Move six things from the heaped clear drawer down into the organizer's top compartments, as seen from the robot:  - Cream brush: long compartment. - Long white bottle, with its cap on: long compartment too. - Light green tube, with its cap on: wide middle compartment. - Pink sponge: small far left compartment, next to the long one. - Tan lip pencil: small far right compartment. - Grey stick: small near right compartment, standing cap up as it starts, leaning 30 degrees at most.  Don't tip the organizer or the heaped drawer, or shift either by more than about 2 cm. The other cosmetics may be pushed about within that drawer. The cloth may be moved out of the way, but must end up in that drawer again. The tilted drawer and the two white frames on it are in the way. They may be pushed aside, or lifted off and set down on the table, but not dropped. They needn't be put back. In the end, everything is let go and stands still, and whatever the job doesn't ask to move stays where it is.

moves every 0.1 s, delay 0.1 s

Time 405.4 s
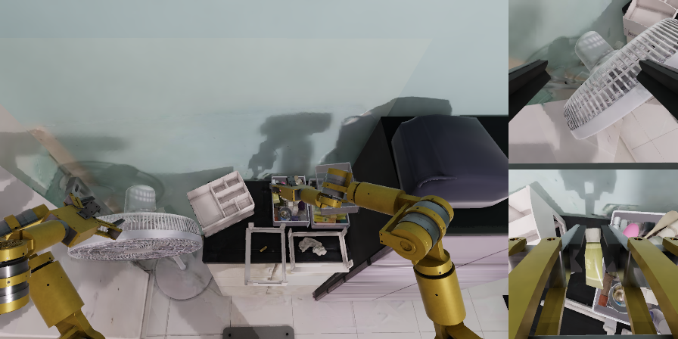C560 R517777393462576552591520537016e598660317 L397710339500584553580532450092e353676306

R473489494509485496500e495501499
R489496497503494498500e498500500
R498499499
hold
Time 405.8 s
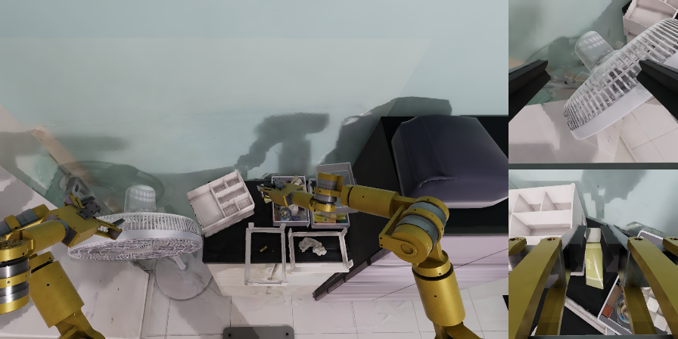C560 R510773391457574553585513550016e596660317 L397710339500584553580532450092e353676306

hold
hold
R496500500501498500500e498501500
R487500500505492498500e497505502
R476501499510485495500e496511505
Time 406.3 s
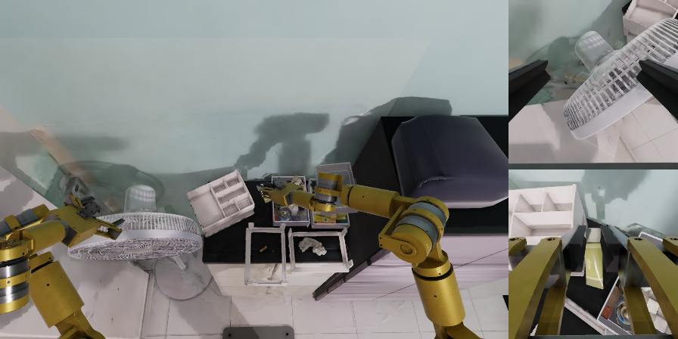C560 R508773392456572553583510555016e596662317 L397710339500584553580532450092e353676306

R464501497514478494500e495517507
R456500495517474493500e495521508
R453498493519473492500e494524509
R451497491520473493500e494525508
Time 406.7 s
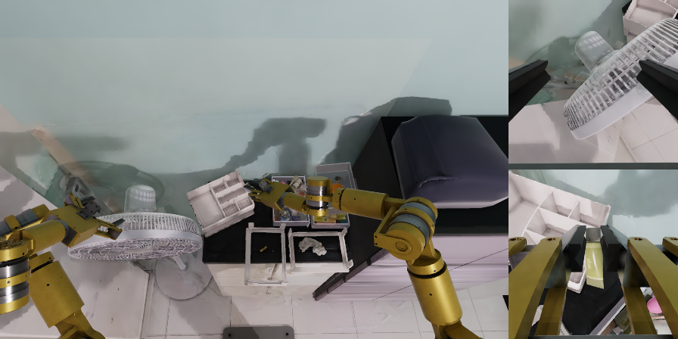C560 R491771391444564552557484581016e594669320 L397710339500584553580532450092e353676306

R453496490521474494500e495525507
R459496489520477495500e495523506
R466496490517481496500e496520505
R475497492513486497500e497516503
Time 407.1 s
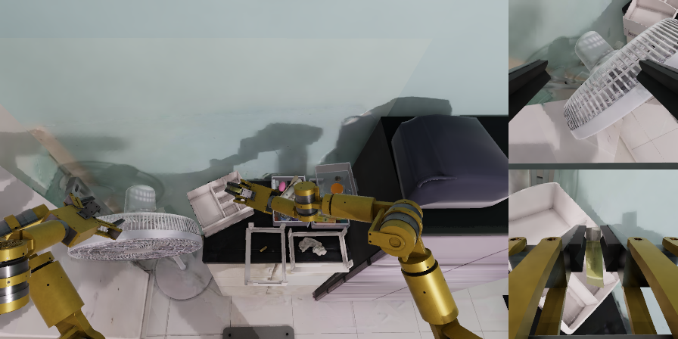C560 R474769387431553548524454585016e592677322 L397710339500584553580532450092e353676306

R485498495507493498500e498510502
R494500497503497499500e499504501
hold
hold
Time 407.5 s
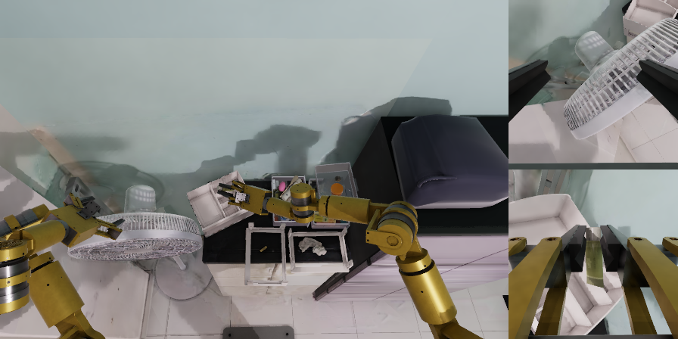C560 R470768386428551547518447583016e591680323 L397710339500584553580532450092e353676306

hold
hold
R500509500e501510503
R499528500e502530507
R500545500e503545509
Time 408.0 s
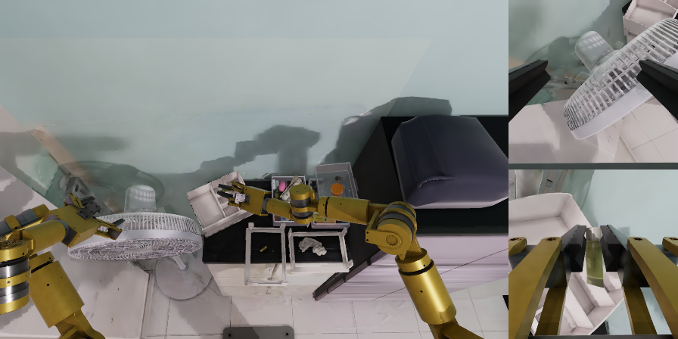C560 R469772385428551547517447583016e592685324 L397710339500584553580532450092e353676306

R502541499e503539506
R502521498e502519502
R500506499
hold
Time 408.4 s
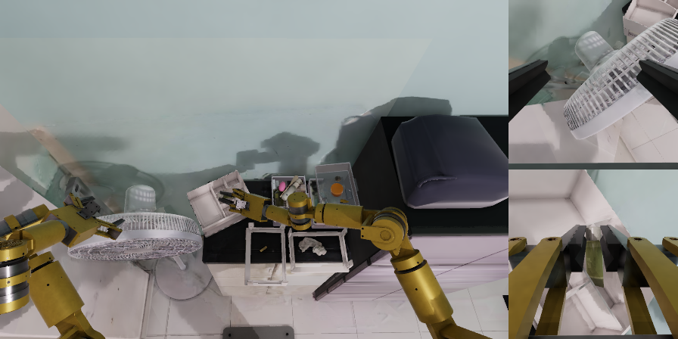C560 R470783385428551547517448583016e592695326 L397710339500584553580532450092e353676306

hold
hold
R500500500500500500514
R500500500500500500511
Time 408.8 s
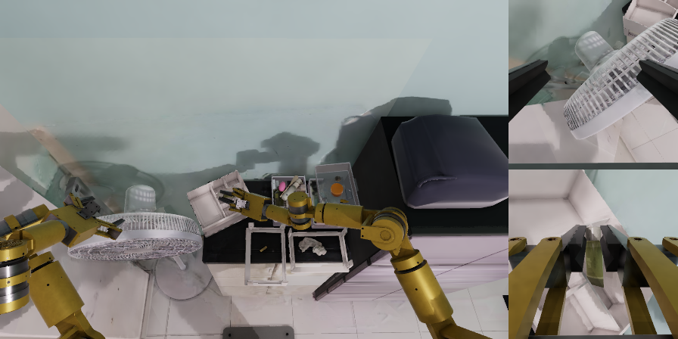C560 R470783386428551547517448583018e592695326 L397710339500584553580532450092e353676306

R500500500500500500508
hold
hold
hold
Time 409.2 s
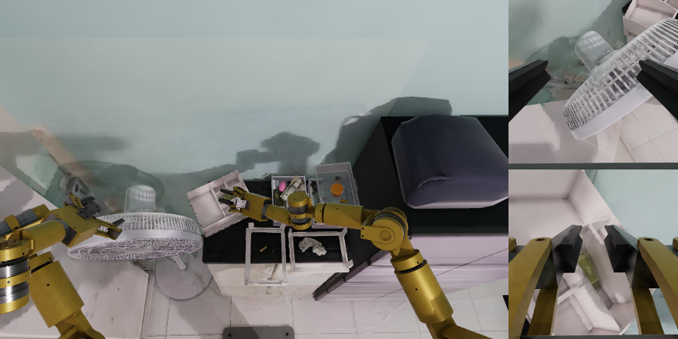C560 R470783386428551547517448583026e592695326 L397710339500584553580532450092e353676306

hold
hold
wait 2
R505485498e508488502
R513457491e521463504
